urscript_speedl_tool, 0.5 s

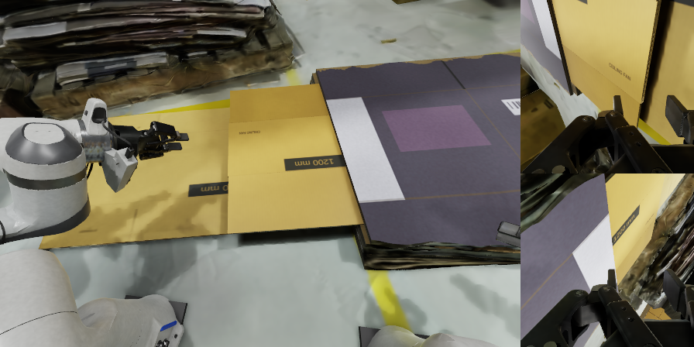R 411 416 115, -63 48 61, -58 -82 6, 48. L -239 465 387, 67 59 45, -65 76 -2, 45. Camera 684, -5 86 52, 100 5 0

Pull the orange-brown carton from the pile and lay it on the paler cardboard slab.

speedl(in_tool([0.045, -0.113, 0.026, -0.51, -0.14, 0.38]), a=5) # right
rq_move(114) # right
speedl(in_tool([0.014, 0.072, 0.125, 0.36, -0.01, -0.21]), a=5) # left
rq_move(123) # left
